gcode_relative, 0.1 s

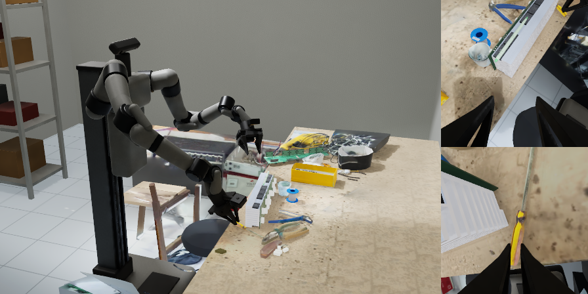R 545 -250 21, 49 20 -85, -28 -88 -37, 11. L 499 118 143, 42 -61 -67, -82 -57 1, 49. Camera 1003 -1653 833, -32 88 -34, 94 34 0

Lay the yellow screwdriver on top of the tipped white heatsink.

T1 G91 G1 X1.3 Y-0.2 Z12.3 A0.0 B-0.1 C-0.2 S0.0
T2 G91 G1 X0.0 Y0.0 Z0.0 A0.0 B0.0 C0.0 S50.2
